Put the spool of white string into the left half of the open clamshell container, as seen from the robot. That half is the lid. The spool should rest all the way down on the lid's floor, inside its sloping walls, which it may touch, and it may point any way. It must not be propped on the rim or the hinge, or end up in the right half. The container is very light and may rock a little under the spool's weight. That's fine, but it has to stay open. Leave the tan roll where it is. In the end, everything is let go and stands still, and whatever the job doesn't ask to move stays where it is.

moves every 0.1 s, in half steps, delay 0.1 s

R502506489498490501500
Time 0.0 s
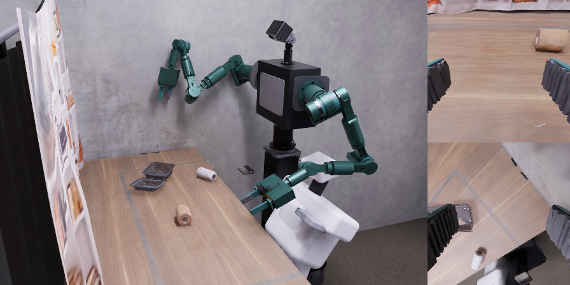C521 R432634781474596491539519590080e474622765 L528693582412538471468499595080e661670626

R502510476497482503500 L501502504
R506520462498470505500e534502463 L501502504
R510526450496458506500e540504457
R517534433493448504500
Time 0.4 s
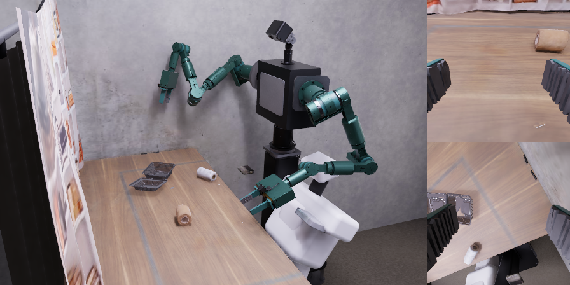C521 R433638775475595484520521596080e478624761 L528693582412538471468499595080e661670626

R520540428494442506500
R524542428494440506500
R527544430494440506500
R530544433494440506500
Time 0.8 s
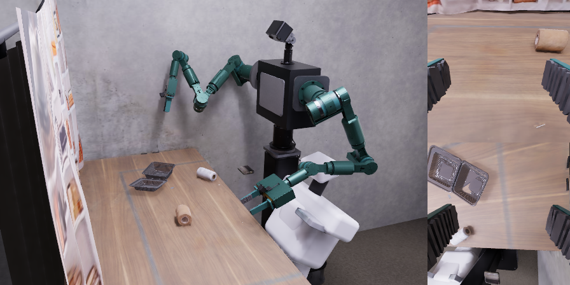C521 R437648760481593470476525594080e485630757 L528693582412538471468499595080e661670626

R532544434494440506500
R535546435494440506500
R537546436494440506500
R541546440494440506500
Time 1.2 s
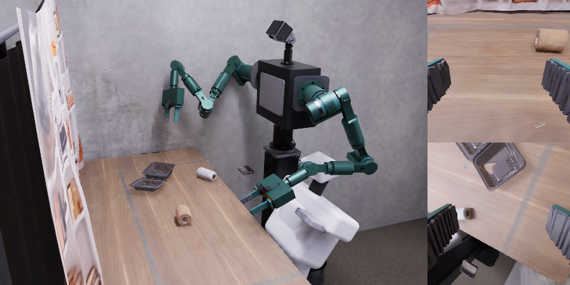C521 R445658745494591459435528571080e492638756 L528693582412538471468499595080e661670626

R541546441494438506500
R544546443494438506500
R547546446494440506500e515540520
R548546448494440506500e510542524
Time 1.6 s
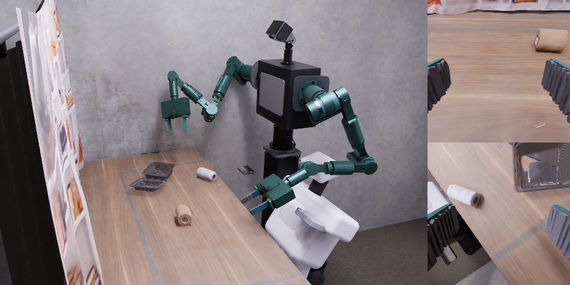C521 R455669732511589456409527531080e498646757 L528693582412538471468499595080e661670626

R549548451494440506500
R551548451494440506500
R550546453496440506500
R552546455496438506500e499522522
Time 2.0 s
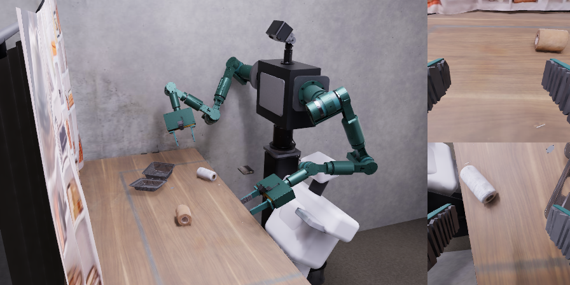C521 R466680721527588460404523484080e501652760 L528693582412538471468499595080e661670626

R555546456494438506500e496522525
R555548462494440506500
R557546462494440508500
R550538466496456506500
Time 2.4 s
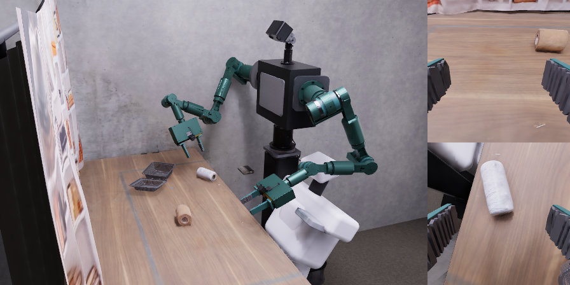C521 R478691711540588473422517440080e502655763 L528693582412538471468499595080e661670626

R541532471497474503500e503506508
R529522479499488503500e498510511
R518514490
R506506494
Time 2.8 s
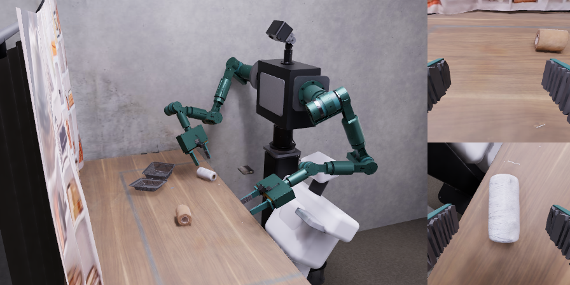C521 R487698706543588478433514427080e503657763 L528693582412538471468499595080e661670626

hold
hold
R498496501
R498496501
hold
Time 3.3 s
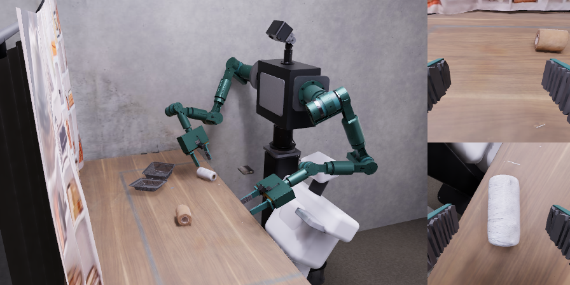C521 R487698705542588478433514427080e504657764 L528693582412538471468499595080e661670626

hold
R504512499503500501500
R508526497503498503500
R507540496504498505500
R508552493506500506500e500514517
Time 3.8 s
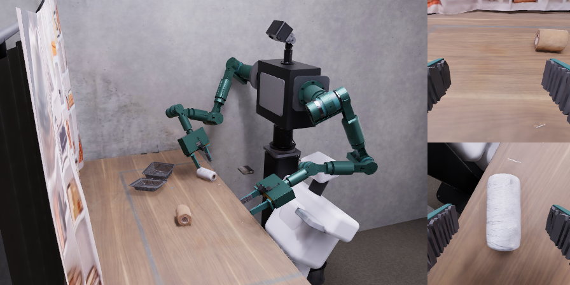C521 R488702705541589480433514427080e505658764 L528693582412538471468499595080e661670626

R509548495e494514521
R504540499
R501528497
R502520499
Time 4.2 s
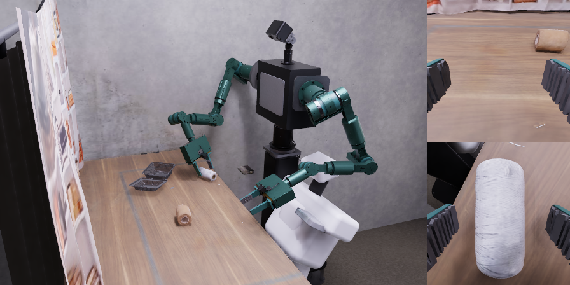C521 R490711704539590482433514427080e505661767 L528693582412538471468499595080e661670626

R502514499500498500460
R500508500500498500460e484504516
R500502500500500500470e484504516
R498500501500500500481
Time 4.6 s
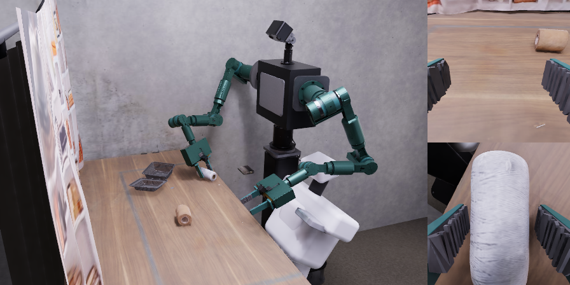C521 R490714704539590482433515427055e504661768 L528693582412538471468499595080e661670626

R498500501500500500490
R500500500498500501490
R500500500498500501490
hold
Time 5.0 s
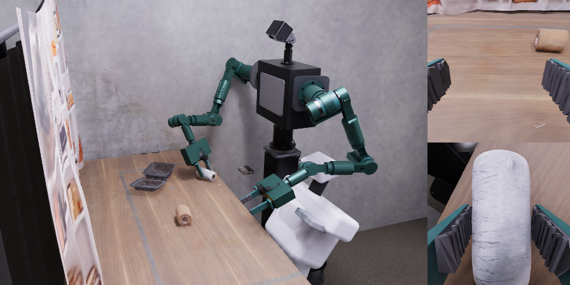C521 R490714704539590482433514427051e503662769 L528693582412538471468499595080e661670626

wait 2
R499488498
R497476499
R488462496500506500490
R478452491500514500490
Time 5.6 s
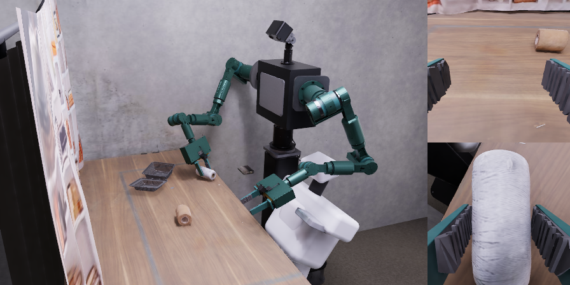C521 R489711704538590482433514427051e503661769 L528693582412538471468499595080e661670626

R459450480497534503490e482490502
R445452475496550506490e487496505
R434462474498552505490
R429470472498554505490
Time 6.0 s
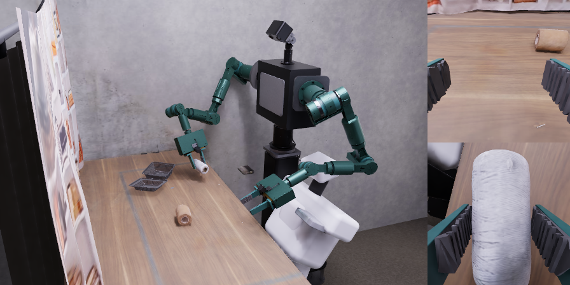C521 R480701699530591471414512450051e500659768 L528693582412538471468499595080e661670626

R428478470496554506490
R428484468496554506490
R426488468498554505490e492492496
R426490468496554506490e491490499
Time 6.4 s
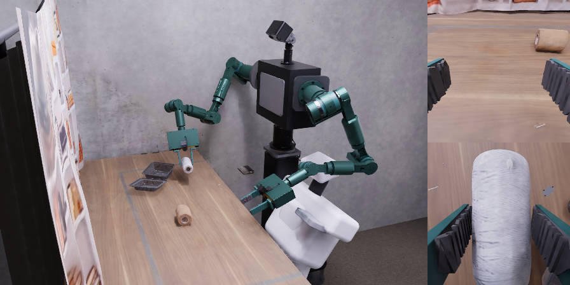C521 R464696692511591460401507490051e501657765 L528693582412538471468499595080e661670626

R424494471496552508490
R426496470498552507490
R428498468498554505490
R426500468496554506490e489474487
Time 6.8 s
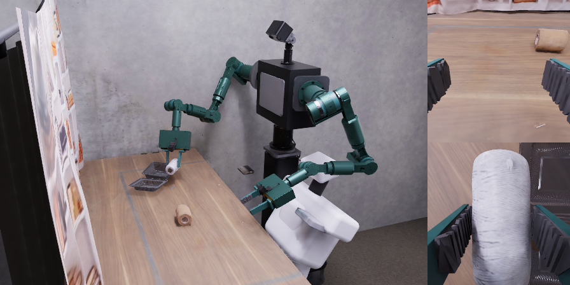C521 R447696686489590458405503531051e501654762 L528693582412538471468499595080e661670626

R434502474496546506490e480474492
R442502478498540505490
R458502483499530504490
R470500487499520503490
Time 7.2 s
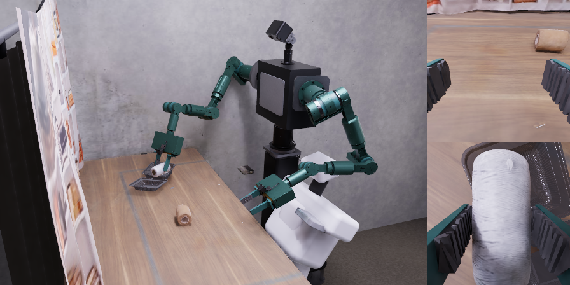C521 R434697681472589463421501561051e499648759 L528693582412538471468499595080e661670626

R485500493498510501490e482490504
R496498499e484500510
hold
hold
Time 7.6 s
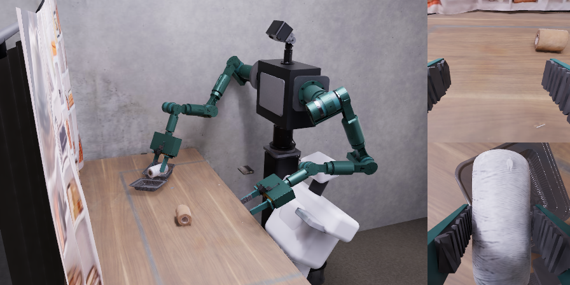C521 R431697679469588464425501566051e497646759 L528693582412538471468499595080e661670626

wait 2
R480500492496500506490
R463502485492502509490
R452524483487502513490
R447544480483502518490e488526532
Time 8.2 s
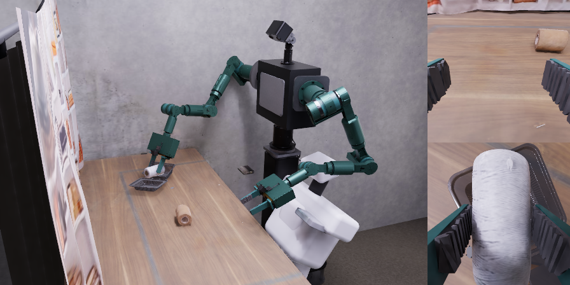C521 R426697677464585461426500567051e496646759 L528693582412538471468499595080e661670626

R467552490491500510490e486518526
R487552498
R494536500
R497524499
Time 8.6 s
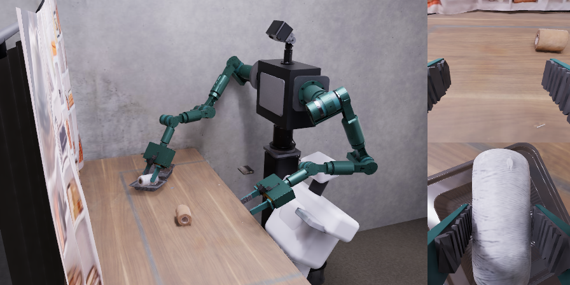C521 R420708675460581456426499567051e494648763 L528693582412538471468499595080e661670626

R499518498
R500512500
hold
Re492502509
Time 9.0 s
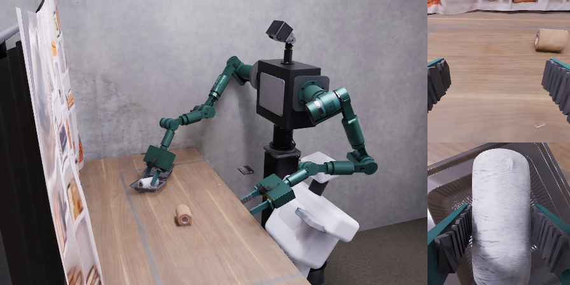C521 R420711675460580456426499567051e493648763 L528693582412538471468499595080e661670626

Re494502508
hold
hold
hold
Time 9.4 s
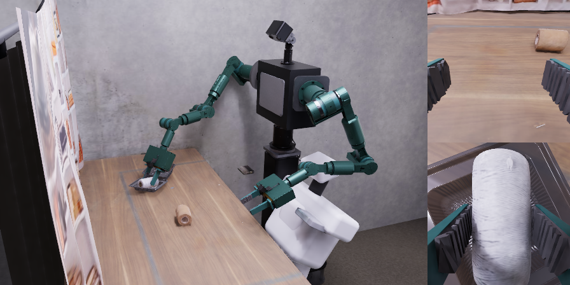C521 R420711675460580456426499567051e492648764 L528693582412538471468499595080e661670626

hold
hold
R500500500498502501514
R500500500498502501512
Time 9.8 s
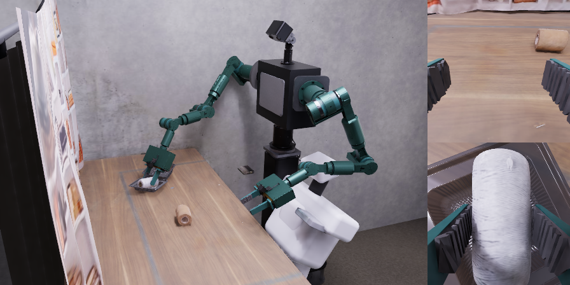C521 R420711675460580456426500567053e492648764 L528693582412538471468499595080e661670626

R501500502500500500506
hold
hold
hold
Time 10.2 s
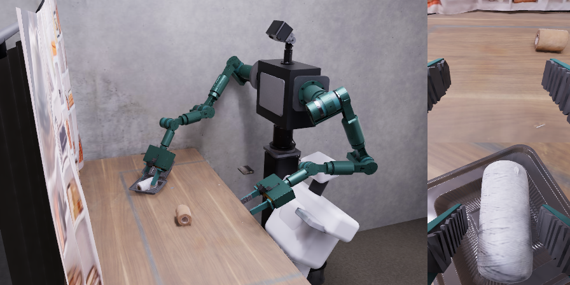C521 R419711675459580456426500567063e493648764 L528693582412538471468499595080e661670626

R501486502
R503474503
R508458506500500500518
R511444509500500500518
R525434517500500500509
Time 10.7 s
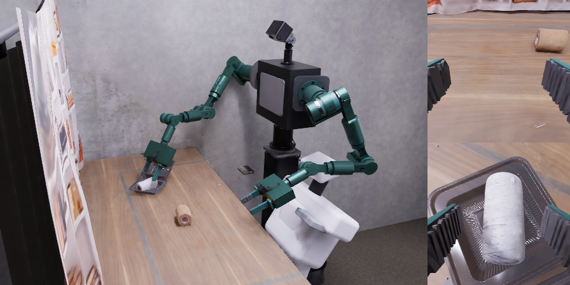C521 R420703676459580456426499567075e494650765 L528693582412538471468499595080e661670626

R536426524
R532448521e496516520
R526470514e490510520
R511488509
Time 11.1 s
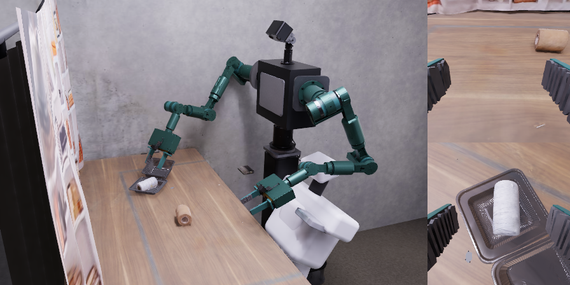C521 R427690679459580456426500568080e494653767 L528693582412538471468499595080e661670626

hold
hold
hold
hold
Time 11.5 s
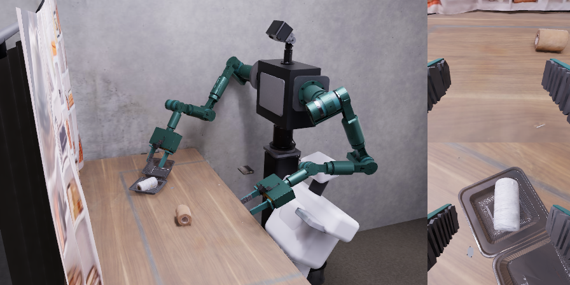C521 R428690680459580456426499567080e494654768 L528693582412538471468499595080e661670626

hold
hold
hold
hold
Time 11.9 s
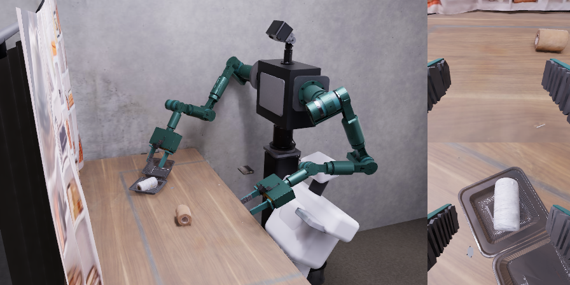C521 R428690680459580456426499567080e494654768 L528693582412538471468499595080e661670626

hold
hold
hold
hold
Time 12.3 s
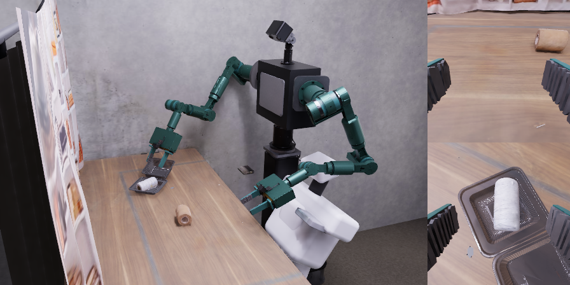C521 R428690680459580456426499567080e494654768 L528693582412538471468499595080e661670626

hold
hold
hold
hold
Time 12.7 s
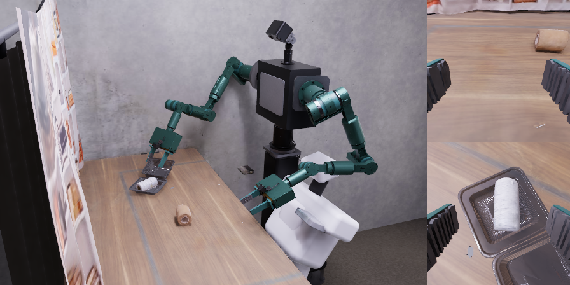C521 R428690680459580456426499567080e494654768 L528693582412538471468499595080e661670626

done
